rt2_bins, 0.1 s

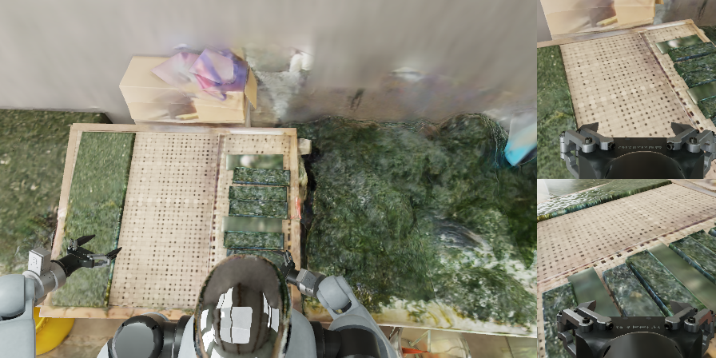R 312 -22 122, 46 72 -52, 88 -44 19, 102. L 299 466 301, 75 -31 -58, -37 -93 2, 102. Camera -104 -26 1269, 57 0 -82, 4 -100 2

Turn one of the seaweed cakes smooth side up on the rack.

0 116 138 122 122 126 142 0 128 128 128 128 128 128 0
